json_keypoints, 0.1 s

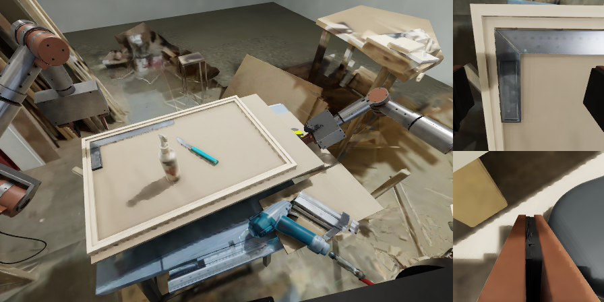R 654 -388 37, 5 73 -69, 95 -25 -20, 0. L 719 310 174, 11 4 -99, 27 -96 -1, 71. Base. Head -11 49. Camera 154 -13 632, 65 -12 -75, -18 -98 0
{"right": {"points": [648.4, -475.0, 118.8, 644.6, -385.2, 38.6, 663.5, -390.3, 34.5]}, "left": {"points": [705.6, 305.0, 293.5, 731.4, 266.0, 173.9, 706.6, 353.9, 174.8]}, "base": [0.0, 0.0, 0.000], "head": [-0.187, 0.850]}

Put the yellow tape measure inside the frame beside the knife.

{"right": {"points": [658.5, -477.8, 119.2, 654.5, -388.0, 39.1, 673.4, -393.1, 35.0]}, "left": {"points": [705.5, 304.9, 293.5, 731.5, 265.6, 173.9, 706.6, 354.2, 174.8]}}
